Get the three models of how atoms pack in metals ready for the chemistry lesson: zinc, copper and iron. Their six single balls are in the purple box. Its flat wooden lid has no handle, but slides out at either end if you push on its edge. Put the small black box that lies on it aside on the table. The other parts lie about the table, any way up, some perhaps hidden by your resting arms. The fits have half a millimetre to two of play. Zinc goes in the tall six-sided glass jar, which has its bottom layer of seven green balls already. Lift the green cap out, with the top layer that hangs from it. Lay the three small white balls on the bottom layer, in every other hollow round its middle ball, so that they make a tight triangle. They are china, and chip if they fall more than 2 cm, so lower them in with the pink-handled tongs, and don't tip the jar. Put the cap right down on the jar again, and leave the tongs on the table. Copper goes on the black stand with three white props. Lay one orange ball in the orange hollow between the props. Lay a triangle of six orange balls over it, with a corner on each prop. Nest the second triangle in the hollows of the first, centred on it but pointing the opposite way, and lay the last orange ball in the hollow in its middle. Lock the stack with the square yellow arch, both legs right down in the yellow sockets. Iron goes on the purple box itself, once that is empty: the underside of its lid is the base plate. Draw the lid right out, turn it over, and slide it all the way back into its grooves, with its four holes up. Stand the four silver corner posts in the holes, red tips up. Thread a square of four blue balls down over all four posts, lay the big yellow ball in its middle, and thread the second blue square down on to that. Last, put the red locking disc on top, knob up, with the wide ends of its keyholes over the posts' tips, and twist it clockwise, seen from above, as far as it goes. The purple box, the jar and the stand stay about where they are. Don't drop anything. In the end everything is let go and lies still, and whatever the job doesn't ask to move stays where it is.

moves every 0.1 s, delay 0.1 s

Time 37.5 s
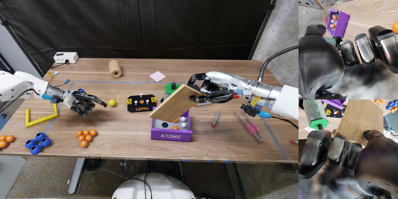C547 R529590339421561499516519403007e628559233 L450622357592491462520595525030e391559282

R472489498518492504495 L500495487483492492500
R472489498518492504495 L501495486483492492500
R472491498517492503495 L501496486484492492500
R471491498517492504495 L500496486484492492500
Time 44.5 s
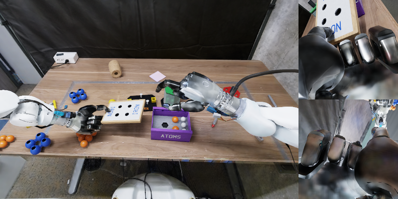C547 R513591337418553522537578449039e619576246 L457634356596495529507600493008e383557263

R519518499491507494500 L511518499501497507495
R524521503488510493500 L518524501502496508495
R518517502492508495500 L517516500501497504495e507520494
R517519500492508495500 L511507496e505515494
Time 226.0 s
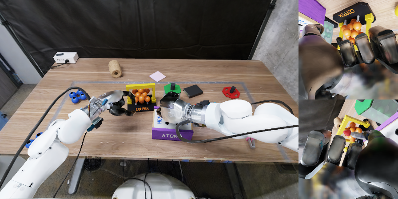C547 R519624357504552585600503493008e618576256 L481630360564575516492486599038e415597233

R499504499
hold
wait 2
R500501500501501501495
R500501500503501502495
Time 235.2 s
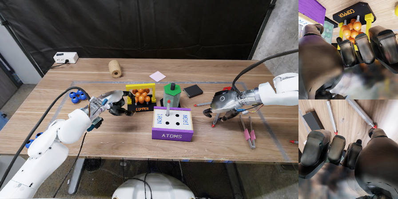C547 R573645356510598516584500446024e624564263 L481630360564575516492486599038e415597233

R506510502
R505508502
R504507501
R504506501
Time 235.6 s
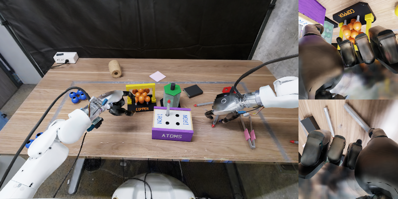C547 R576648357510598516584500446024e623565264 L481630360564575516492486599038e415597233

R504506501
R504506501
R503505500
R501503500e502496502
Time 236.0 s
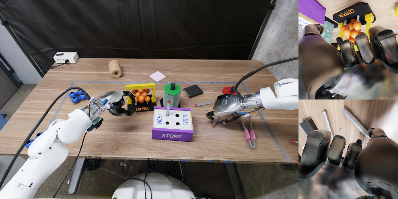C547 R578651357510598516584500446024e623565265 L481630360564575516492486599038e415597233

Re502496502
hold
hold
hold
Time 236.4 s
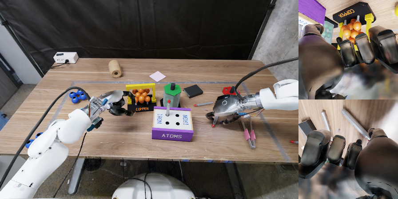C547 R577651357510598516584500446024e623565265 L481630360564575516492486599038e415597233

R500502501
R499505502
R499507502
R497507502
R498507503499501500500
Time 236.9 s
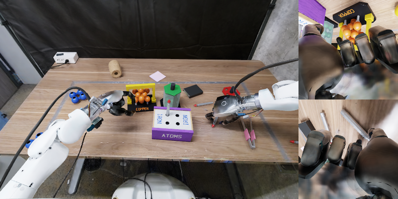C547 R577653358510598516584500446024e622566266 L481630360564575516492486599038e415597233

R498507503
R499506502
R499505500
R499504500
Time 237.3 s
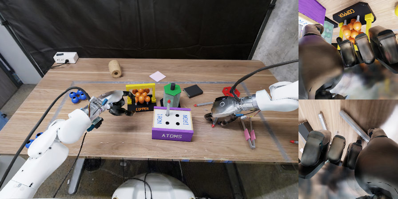C547 R577655359510598515584499445024e621567267 L481630360564575516492486599038e415597233

R499504500
R499504500
R500505500
R500500500
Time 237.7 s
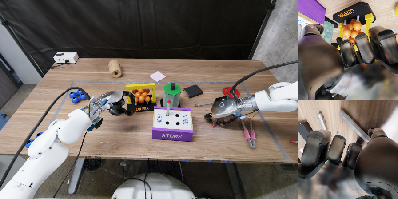C547 R577656359510598516584500445024e621567267 L481630360564575516492486599038e415597233

R500500500
hold
hold
hold
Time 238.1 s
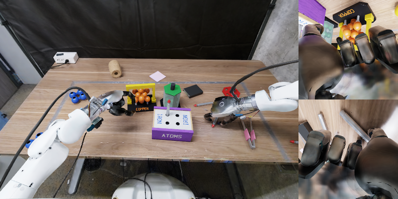C547 R577656359510598515584500445024e621567267 L481630360564575516492486599038e415597233

R500501498500500500494
R499502497500500501494
R499502497500500501490
R500502498500500500493
R501502499500500499494
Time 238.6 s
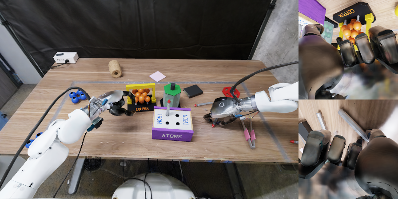C547 R576656359509598515584501445013e621568267 L481630360564575516492486599038e415597233

hold
R500501500500500500491
R500501500500500500493
R500501500500500500494
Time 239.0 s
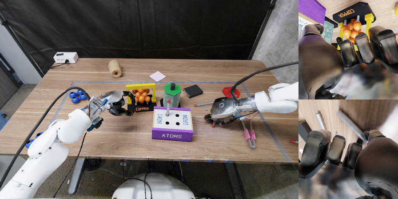C547 R576656359510598515584500445008e621568267 L481630360564575516492486599038e415597233

R501501500500500500494
hold
hold
hold
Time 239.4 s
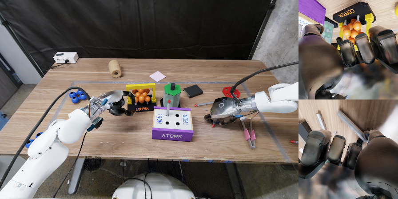C547 R576656359509598515584500445008e621567267 L481630360564575516492486599038e415597233

hold
R500490500
R500480500
R497469500499502504494
R495465501498505508494
R492471499497508512494
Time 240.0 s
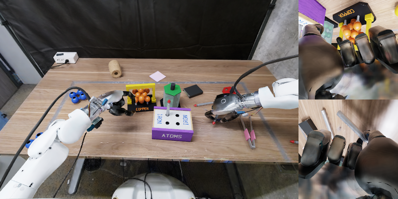C547 R575647358504599512581504442008e623565266 L481630360564575516492486599038e415597233

R488477498495509514494
R485482496494510515494
R484483496495511515494
R483484495495511515494
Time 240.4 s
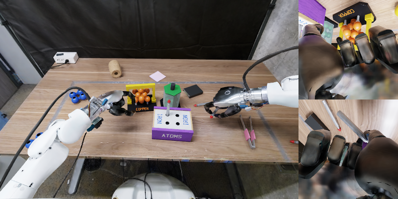C547 R568638358483598506570516430008e624565262 L481630360564575516492486599038e415597233

R483485493494510515494
R482485493494510515494
R481485494495510515494
R480485493495510515494
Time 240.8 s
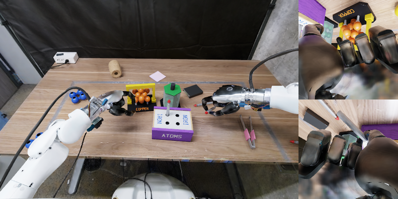C547 R561631356463593503554524419008e625566256 L481630360564575516492486599038e415597233

R479485493494510515494
R479485492494510515494
R478486492495510516494
R477486492495510516494
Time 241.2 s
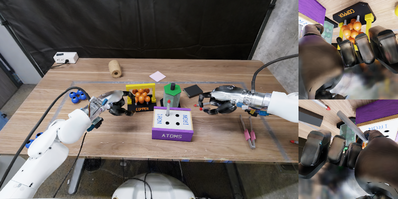C547 R553625354444583503535527411008e624568249 L481630360564575516492486599038e415597233

R477485492494510516494
R476484492495510516494
R476485492495510516494
R476485492494510517494
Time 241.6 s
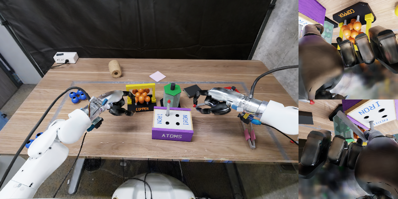C547 R544620352428569507515526405008e622572241 L481630360564575516492486599038e415597233

R476485493495510517494
R475485493495510516494
R475485492494510516494
R474485492495510517494
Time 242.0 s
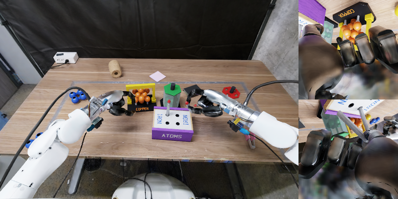C547 R535614350416552514496520402008e617577232 L481630360564575516492486599038e415597233

R474486493495510517494
R472490492494510517494
R472491492494510517494
R473499492494510517494
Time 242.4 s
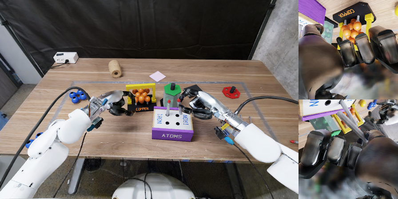C547 R525611348409534524478509403008e609584224 L481630360564575516492486599038e415597233

R478506494495510516494
R486507495497506511494
R493509497498503505494
R499509500499502503494
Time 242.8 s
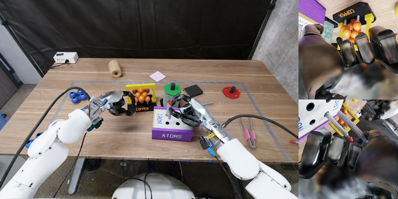C547 R519614346407521531468501405008e601589220 L481630360564575516492486599038e415597233

R500509501
R501507502500501502494
R501505502
R500505502500502502494
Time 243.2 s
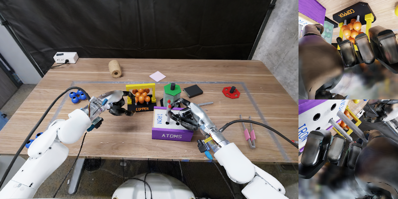C547 R519618346407519532467499406008e599591220 L481630360564575516492486599038e415597233

R500505502
R500505501
R501502501
R501499502
